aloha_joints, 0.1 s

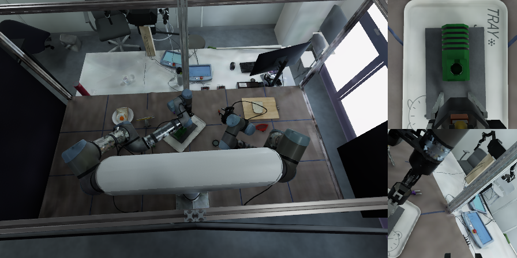R joints 41 -54 131 -262 279 172, 519 -263 393, 75 40 -52, 66 -44 62, 31. L joints -43 -159 -62 -84 -120 -194, 609 0 194, -3 3 -100, 67 74 0, 16. Camera -192 -6 1651, 42 -3 -91, -7 -100 0
[-0.758, -2.776, -1.086, -1.466, -2.088, -3.386, 0.19, 0.719, -0.944, 2.284, -4.581, 4.862, 3.001, 0.36]

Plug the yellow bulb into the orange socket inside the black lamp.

[-0.757, -2.776, -1.084, -1.469, -2.088, -3.387, 0.00, 0.719, -0.944, 2.284, -4.581, 4.862, 3.001, 0.36]
